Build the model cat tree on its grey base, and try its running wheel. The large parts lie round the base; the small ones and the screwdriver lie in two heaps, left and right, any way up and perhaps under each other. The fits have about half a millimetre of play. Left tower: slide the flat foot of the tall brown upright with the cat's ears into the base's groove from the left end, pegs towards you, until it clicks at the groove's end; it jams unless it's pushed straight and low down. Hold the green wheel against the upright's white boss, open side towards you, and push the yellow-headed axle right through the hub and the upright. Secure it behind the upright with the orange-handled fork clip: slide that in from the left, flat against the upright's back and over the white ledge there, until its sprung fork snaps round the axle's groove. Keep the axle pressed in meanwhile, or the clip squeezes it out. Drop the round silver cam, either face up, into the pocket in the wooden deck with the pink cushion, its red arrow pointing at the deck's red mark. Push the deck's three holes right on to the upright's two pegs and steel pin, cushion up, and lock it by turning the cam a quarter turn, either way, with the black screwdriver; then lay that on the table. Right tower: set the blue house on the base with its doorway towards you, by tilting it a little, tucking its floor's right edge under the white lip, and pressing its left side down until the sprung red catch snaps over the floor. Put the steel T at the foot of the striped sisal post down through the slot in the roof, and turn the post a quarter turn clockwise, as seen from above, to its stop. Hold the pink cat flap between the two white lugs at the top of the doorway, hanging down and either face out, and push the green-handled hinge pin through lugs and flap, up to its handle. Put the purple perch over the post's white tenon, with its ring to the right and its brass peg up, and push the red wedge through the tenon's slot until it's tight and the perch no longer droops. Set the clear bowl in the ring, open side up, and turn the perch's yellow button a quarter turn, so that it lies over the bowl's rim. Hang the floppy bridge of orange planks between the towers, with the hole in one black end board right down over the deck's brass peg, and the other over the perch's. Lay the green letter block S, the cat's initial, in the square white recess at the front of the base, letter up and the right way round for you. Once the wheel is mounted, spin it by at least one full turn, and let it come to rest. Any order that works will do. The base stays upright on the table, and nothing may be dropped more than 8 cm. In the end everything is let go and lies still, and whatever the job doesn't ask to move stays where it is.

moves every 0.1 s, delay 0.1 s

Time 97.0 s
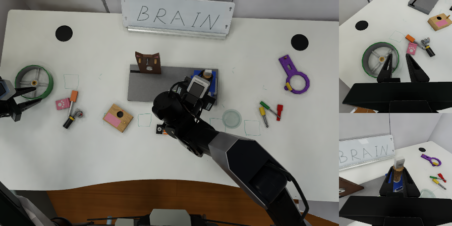C580 R534700315546528584588499452024 L404721305569557544554499416039

hold
hold
R501500501500500500516
R501500501500500500516
R501500500500500500513
hold
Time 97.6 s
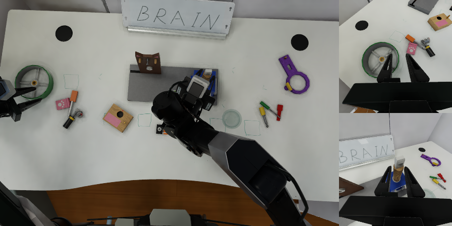C580 R534700315546528584588499452038 L404721305569557544554499416039

hold
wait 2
R496497493
R492495485
R489493481
R488491480
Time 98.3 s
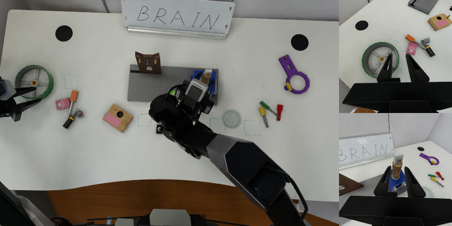C580 R533700311547528584587498451039 L404721305569557544554499416039

R502497478498497501500
R514504474494493501500
R521507472493492501500
R525505474493491501500
R527507476492490501500
